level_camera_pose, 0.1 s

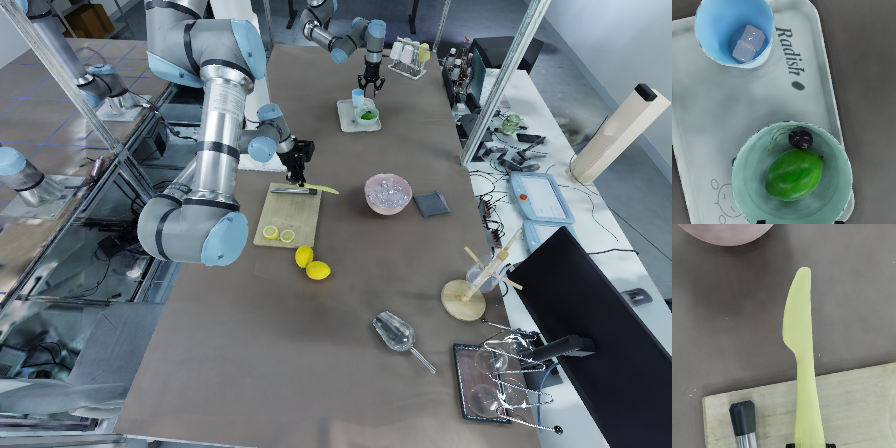R -131 845 809, 26 96 -5, -22 1 -98, 20. L 179 841 1428, -2 100 -5, 100 1 -9, 46. Camera 1008, 0 81 58, 100 -1 0
R467711452526596495478501402020 L545710607498600495600501491046

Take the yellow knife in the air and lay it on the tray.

R471717460524597499494500400000 L545710607498600496600501491046
